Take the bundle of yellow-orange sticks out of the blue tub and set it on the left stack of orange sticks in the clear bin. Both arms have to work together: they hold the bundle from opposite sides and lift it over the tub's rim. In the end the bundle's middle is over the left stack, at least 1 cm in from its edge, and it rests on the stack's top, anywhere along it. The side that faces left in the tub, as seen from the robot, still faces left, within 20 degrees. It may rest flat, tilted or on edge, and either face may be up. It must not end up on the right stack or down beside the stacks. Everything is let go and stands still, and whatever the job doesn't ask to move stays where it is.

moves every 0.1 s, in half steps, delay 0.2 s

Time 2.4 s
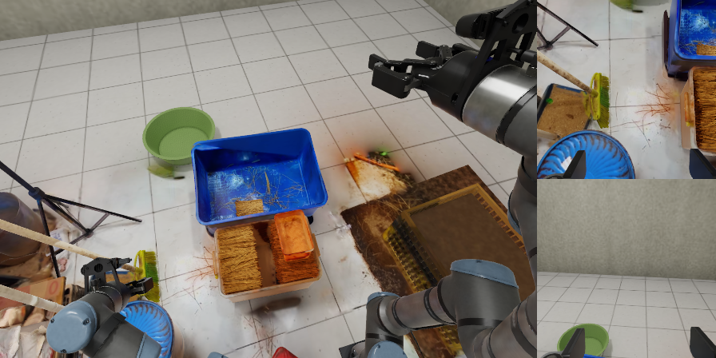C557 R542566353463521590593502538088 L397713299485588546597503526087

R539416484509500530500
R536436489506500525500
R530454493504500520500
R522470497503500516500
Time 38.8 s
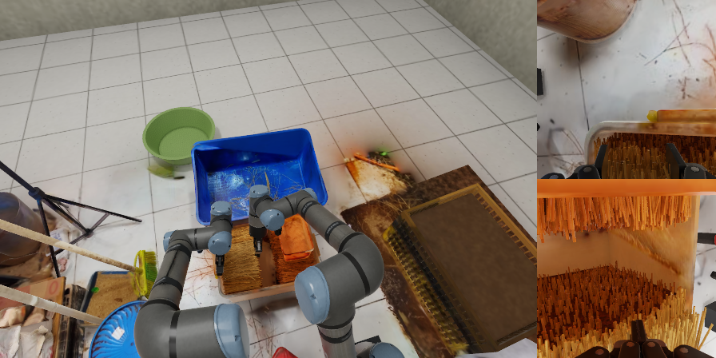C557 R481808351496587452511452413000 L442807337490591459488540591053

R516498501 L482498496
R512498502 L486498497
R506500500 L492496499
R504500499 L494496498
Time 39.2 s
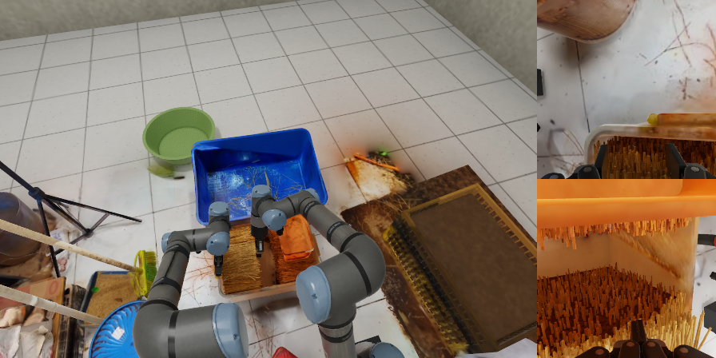C557 R483808351495587452511452413000 L441808336490591459488540591053

L496496499
L498496499
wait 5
R502486501500500500540 L494486500500500500534
R504474501500500500540 L490474499500500500534
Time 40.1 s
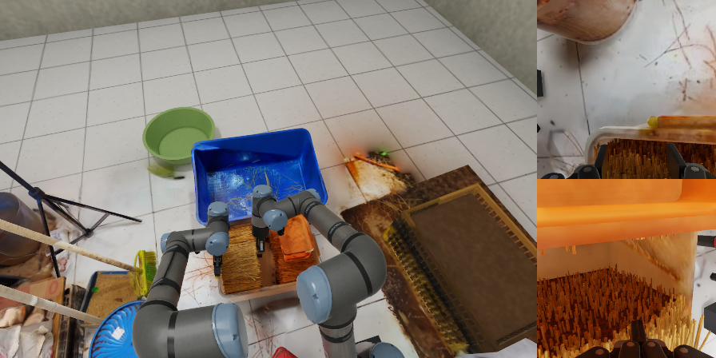C557 R483808351495587452511452413000 L440807336490591459488540591053

R508446503500500500540 L480446495500500500534
R511420504500500500540 L472420497500500500534
R515394505500500500540 L465394496500500500519
R520376505500500500540 L459376496
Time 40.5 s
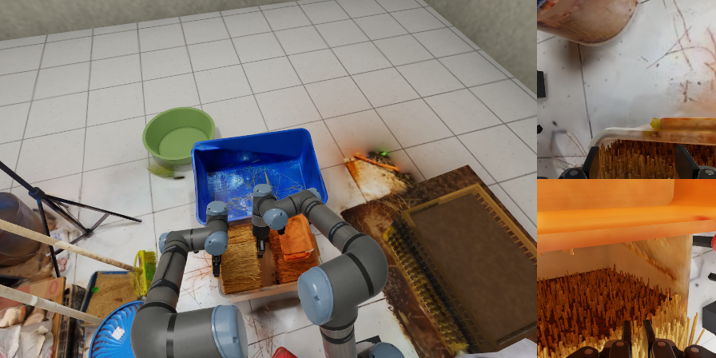C557 R484804351495587452511452413028 L439803335490591459488540591084

R521368505500500500540 L457370496
R522368503500500500540 L457368496
R518388502500500500536 L463388496
R514406503500500500523 L470408496
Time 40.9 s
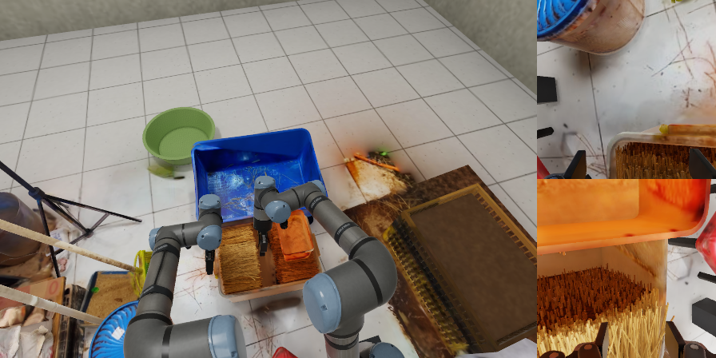C557 R486789351495587452511452413065 L434789335490590459488540591087

R510436501500500500510 L480438497
R506460502500500500507 L487462500
R504478501 L494478500
R502488501 L496488501
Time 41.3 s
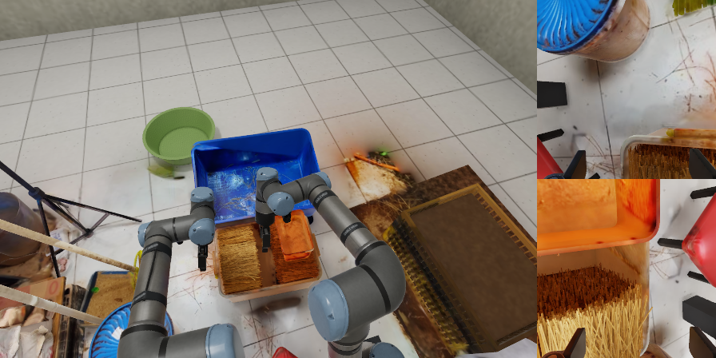C557 R488779351495587452511452413088 L431779334490590459488540591087

R499494502 L497494501
L497496501
hold
hold
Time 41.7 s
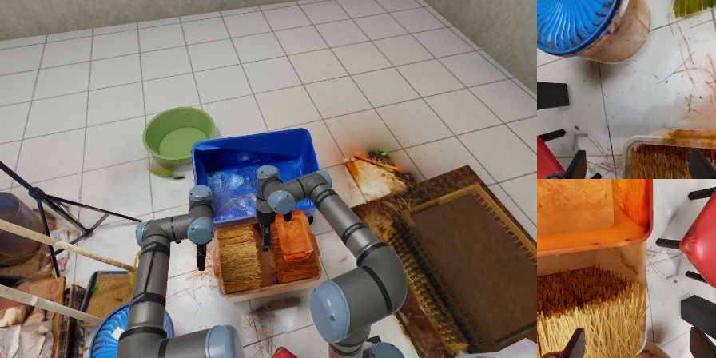C557 R488778352495587452511452413088 L430777334490590459488540591087

hold
hold
hold
hold
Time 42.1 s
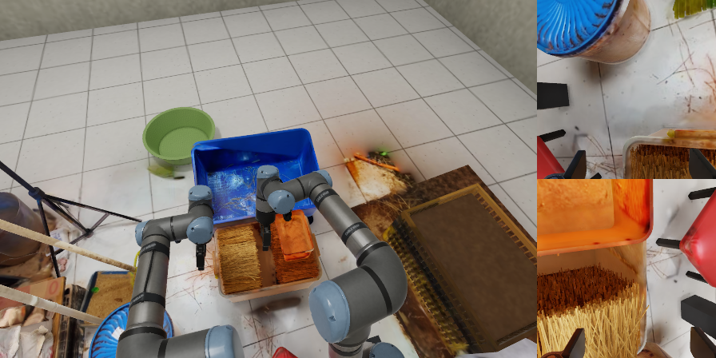C557 R488777352495588452512453413088 L430777334490591459488540591087

hold
hold
hold
hold
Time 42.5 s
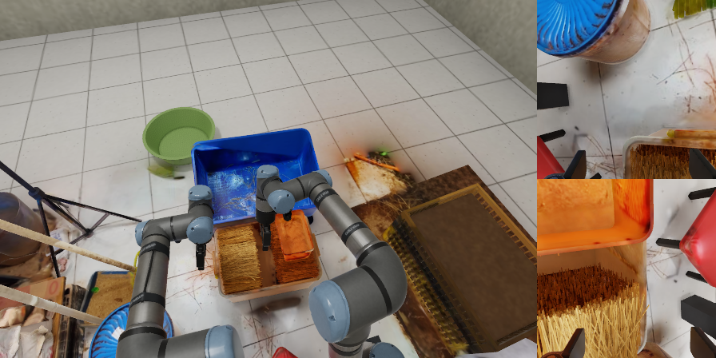C557 R488777352495587452511452413088 L430777334490591459488540591087

hold
hold
hold
hold
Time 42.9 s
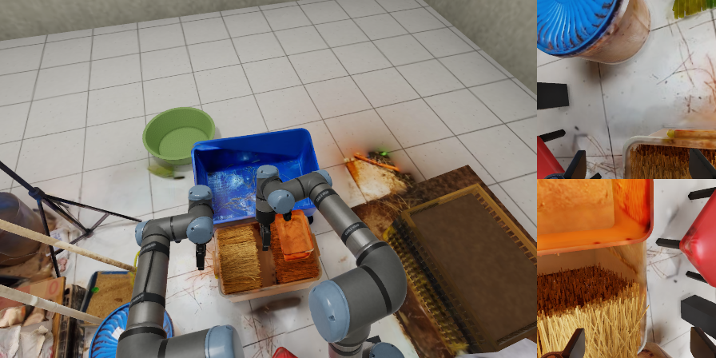C557 R488777352495587452511452413088 L430777334490591459488540591087

done
